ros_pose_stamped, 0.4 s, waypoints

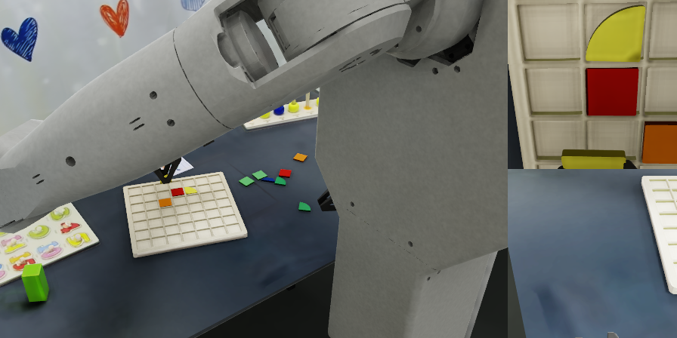R 190 -5 118, 38 86 -33, 91 -41 -1, 10. L 521 128 53, 2 -1 -100, -91 42 -2, 22. Camera -370 612 779, 63 -51 -58, -63 -78 0
right_pose: {position: {x: 0.1900, y: -0.0047, z: 0.1182}, orientation: {x: -0.687, y: -0.442, z: -0.482, w: 0.317}}
right_gripper: {position: 0.0103}
left_pose: {position: {x: 0.5210, y: 0.1280, z: 0.0531}, orientation: {x: -0.536, y: 0.844, z: -0.011, w: 0.005}}
left_gripper: {position: 0.0223}

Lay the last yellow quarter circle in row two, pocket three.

right_pose: {position: {x: 0.1900, y: -0.0050, z: 0.1182}, orientation: {x: -0.687, y: -0.442, z: -0.482, w: 0.317}}
right_gripper: {position: 0.0104}
left_pose: {position: {x: 0.5186, y: 0.1360, z: 0.0370}, orientation: {x: -0.546, y: 0.837, z: -0.008, w: 0.002}}
left_gripper: {position: 0.0186}
